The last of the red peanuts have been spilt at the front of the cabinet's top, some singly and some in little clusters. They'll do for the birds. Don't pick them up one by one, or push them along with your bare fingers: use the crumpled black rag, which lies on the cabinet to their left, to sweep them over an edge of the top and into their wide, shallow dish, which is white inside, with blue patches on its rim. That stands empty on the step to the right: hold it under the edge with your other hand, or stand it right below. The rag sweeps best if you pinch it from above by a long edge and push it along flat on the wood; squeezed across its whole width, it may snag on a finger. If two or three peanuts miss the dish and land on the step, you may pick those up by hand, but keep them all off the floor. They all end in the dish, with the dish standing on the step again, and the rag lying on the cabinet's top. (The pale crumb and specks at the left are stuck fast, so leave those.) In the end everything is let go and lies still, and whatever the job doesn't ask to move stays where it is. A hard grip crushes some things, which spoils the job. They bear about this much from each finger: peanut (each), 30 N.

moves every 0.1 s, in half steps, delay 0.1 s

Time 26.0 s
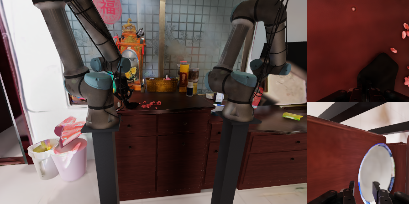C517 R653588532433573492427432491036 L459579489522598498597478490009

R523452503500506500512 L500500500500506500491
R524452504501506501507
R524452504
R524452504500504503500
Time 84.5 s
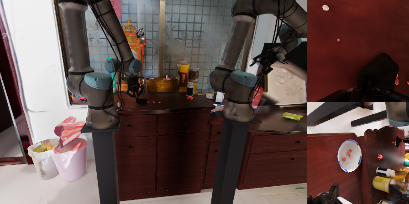C517 R680531535426567506433426506088 L475579508522597506593477528009

L551500498500490500491
L551500498500490500491
L551498498500490500491
L550498499500488500491
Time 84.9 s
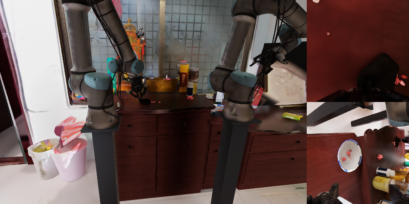C517 R680531535426567506433426506088 L481579507521597507592477532009

L550498499500488500491
L550500499501486501491
L551500501501486501491
L552500499501486501491
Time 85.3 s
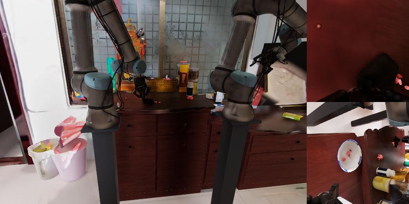C517 R680531535426567506433426506088 L487579507521597508590478537009

L552500499500486500491
L552500499500486500491
L551500501500486500491
L549500502500490500491
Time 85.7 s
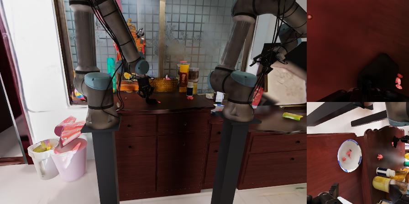C517 R680531535426567506433426506088 L493579506520598509588478542009

L549500505500492500491
L551500506501494499491
L551500509
L551500509501494499491
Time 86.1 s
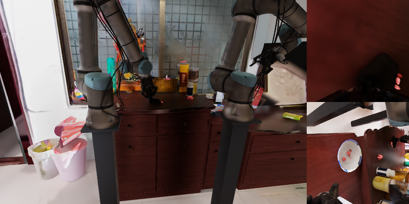C517 R680531535426567506433426506088 L499579507520597510587478545009

L551500509
L551500509
L551500509500496500491
L549500510
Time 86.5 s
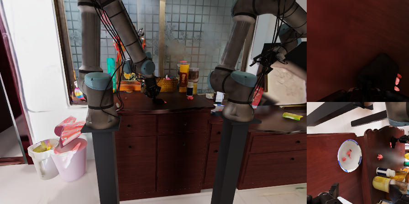C517 R680531535426567506433426506088 L505579508520597511586477546009

L549500510500502500491
L548500512
L549500513500506500491
L549500513500508500491
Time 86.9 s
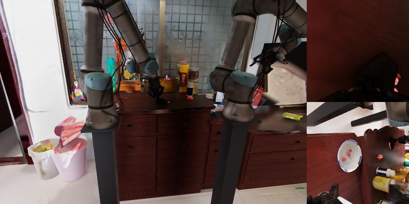C517 R680531535426567506433426506088 L511579509520597511586477545009

L551500515500508500491
L549500513500510500491
L549500513500508500491
L548500512500508500491
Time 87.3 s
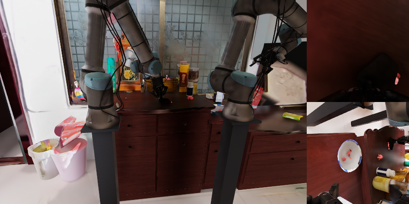C517 R680531535426567506433426506088 L516579510521597510588477542009

L548500512500508500491
L549500510500510500491
L549502510500510500491
L551502512499510501491
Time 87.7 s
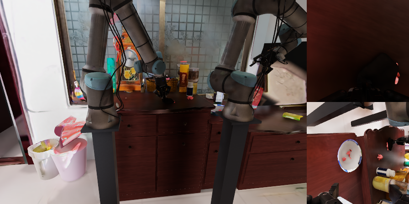C517 R680531535426567506433426506088 L522579512521597509589477539009

L551502512499510501491
L551502512500510500491
L549500510500510500491
L551500509500508500491
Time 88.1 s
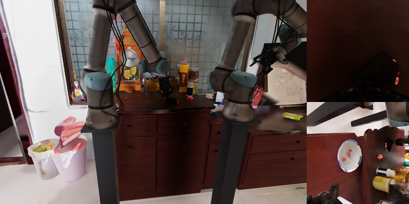C517 R680531535426567506433426506088 L528579513521597508591477536009

L549500508500506500491
L549500505
L547502505500504500491
L544502505
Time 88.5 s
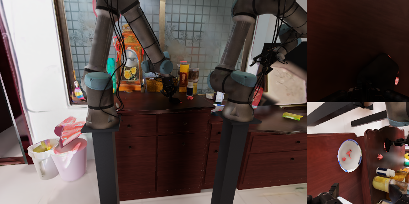C517 R680531535426567506433426506088 L534579514522597507592477533009

L540502503
L532502505
L530502502
L527500502
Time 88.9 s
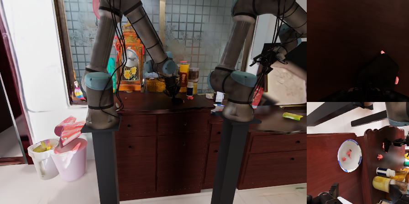C517 R680531535426567506433426506088 L538579514522597507592477532009

L527500502
L524500502
L523500503
L521502502
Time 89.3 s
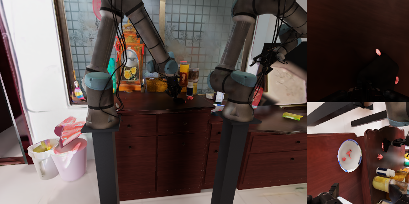C517 R680531535426567506433426506088 L541579514522597507592477532009

L518502502
L518502502
L516502502
L516502502
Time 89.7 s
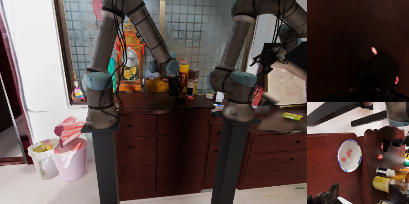C517 R680531535426567506433426506088 L543579514522597507592477532009

L513502502
L513500502
L510500502
L510500502
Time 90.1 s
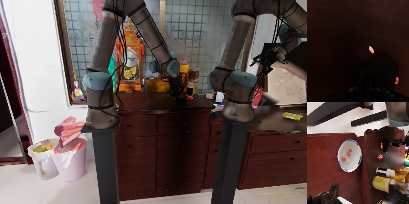C517 R680531535426567506433426506088 L544579514522597507592477532009

L510502502
L510502502
L510502502
L510502502
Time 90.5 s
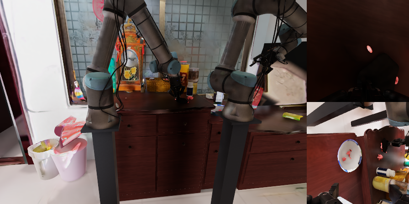C517 R680531535426567506433426506088 L545579514522597507592477532009

L510500502
L510500502
L510500502
L508502500
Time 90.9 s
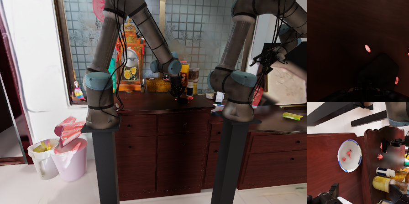C517 R680531535426567506433426506088 L546579514522597507592477532009

L507502501
L504502501
hold
hold
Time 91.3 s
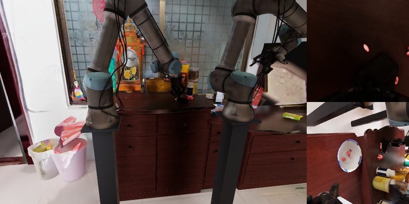C517 R680531535426567506433426506088 L547579514522597507592477532009

hold
L514500500
L525500500501498499491
L537500500
L542500500501496499491
L548500500
L548500500501496496491
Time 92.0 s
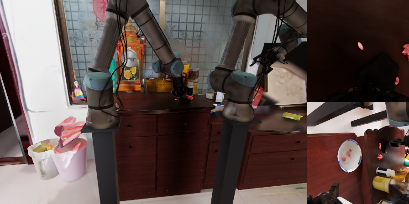C517 R680531535426567506433426506088 L552579514522597508591477533009

L550500499
L548500500
L548500500501496496491
L549500502500494497491
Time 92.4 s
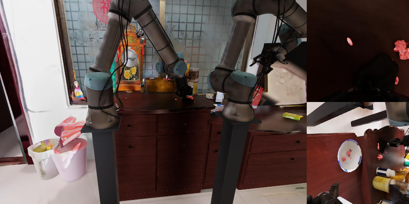C517 R680531535426567506433426506088 L557579514523597509591475534009

L549500502501494496491
L551500503500494497491
L551500503503494497491
L551498503503494497491
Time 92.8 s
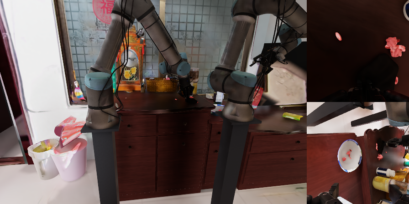C517 R680531535426567506433426506088 L563579515524597510589474537009

L549500505501492499491
L548500503500492497491
L547500505500494497491
L548500506500494497491
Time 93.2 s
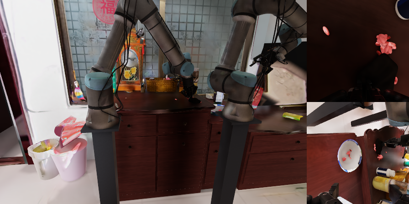C517 R680531535426567506433426506088 L569579515525596511588473539009

L548500506
L549500508503496497491
L549500508
L548500509503496497491
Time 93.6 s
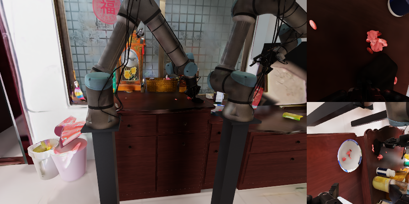C517 R680531535426567506433426506088 L575579516526596512587472541009

L548500509
L547500508500494497491
L548500509
L547500510500496497491
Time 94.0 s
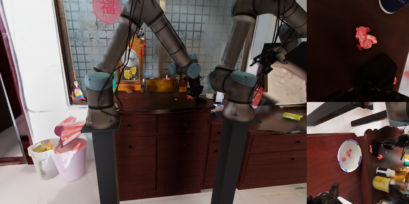C517 R680531535426567506433426506088 L581579517526596513586470542009

L548500512
L548500512
L548500512503500497491
L548500512
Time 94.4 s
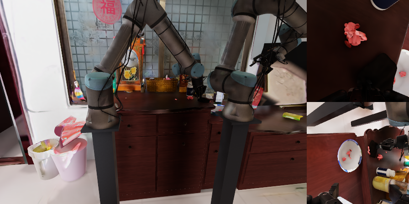C517 R680531535426567506433426506088 L587579518527595513585470543009

L548500512
L548500512
L548500512
L548500512
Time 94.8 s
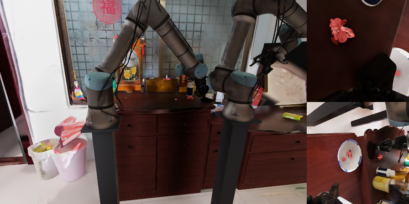C517 R680531535426567506433426506088 L593579520528595514585468542009

L548500512500500497491
L548500512
L538500510
L514500503
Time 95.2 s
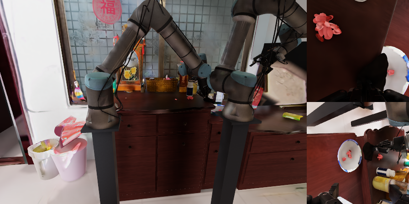C517 R680531535426567506433426506088 L599579522529595515585468542009

L492498497
L473498493
L462496490
L455492488499500501491
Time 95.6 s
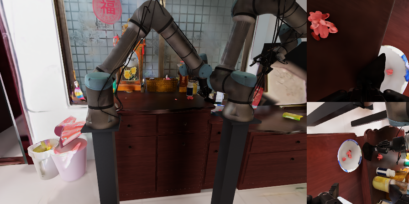C517 R680531535426567506433426506088 L598579521529595514585468542009

L452492488
L451492490
L452494491
L452494491
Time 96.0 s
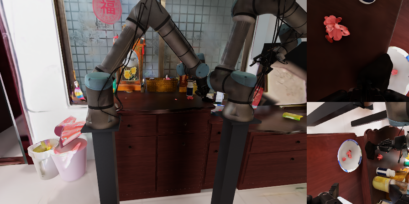C517 R680531535426567506433426506088 L592579519528595514585469542009

L451496490499500501491
L451496490
L449496491500502503491
L449498491
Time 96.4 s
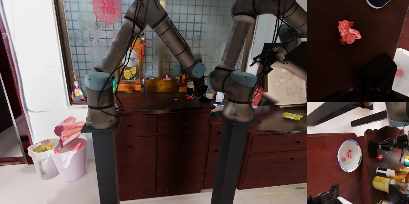C517 R680531535426567506433426506088 L587579518528595514585469542009

L449498491500502503491
L449498491
L451498490497500503491
L451498492497502503491
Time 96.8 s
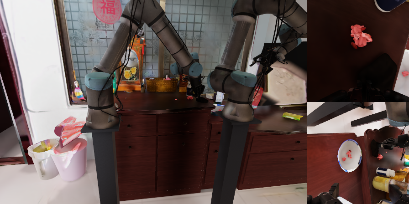C517 R680531535426567506433426506088 L581579517526596513586470542009

L451498492
L449498494499506501491
L448498495500506503491
L448496495500506503491
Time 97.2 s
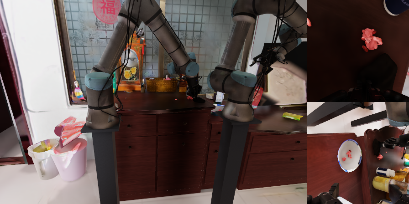C517 R680531535426567506433426506088 L575579516526596512587472541009

L448496495500506503491
L448498495499506501491
L449498494499506501491
L449498497499506501491
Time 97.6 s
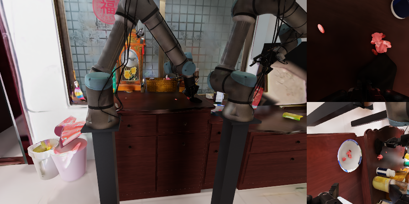C517 R680531535426567506433426506088 L569578515525596511588473539009

L449498497499506501491
L449498497499506501491
L448498498499506501491
L448498498497506503491
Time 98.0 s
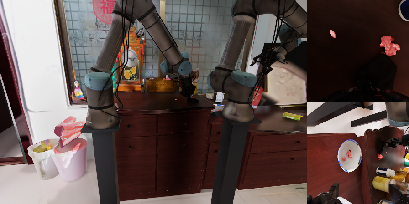C517 R680531535426567506433426506088 L563578514524597510589474536009

L448498498
L448498498499504504491
L448498498
L449498499500504503491
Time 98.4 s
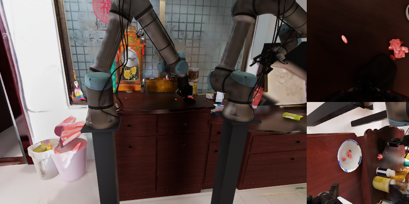C517 R680531535426567506433426506088 L557578514523597509590475535009

L448498501
L448498501
L448498501499504501491
L448498501
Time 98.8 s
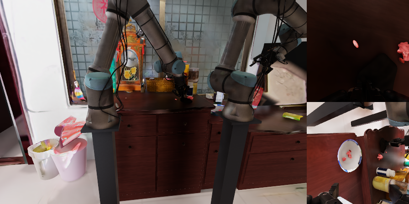C517 R680531535426567506433426506088 L551578514522597508591476533009

L448498501
L448500501499504501491
L449500499
L449500499
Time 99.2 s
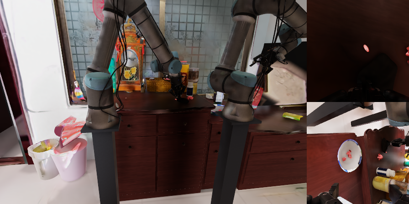C517 R680531535426567506433426506088 L545578514522597507592477532009

L449498499500504500491
L449498499
L448498498500506500491
L448498498500506500491
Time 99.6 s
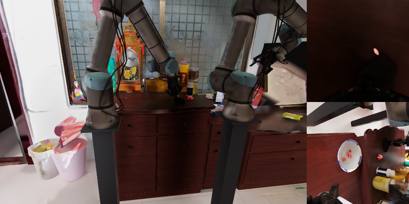C517 R680531535426567506433426506088 L539578514521597507592477531009

L453498498
L456498504500506500491
L457498511
L456498518
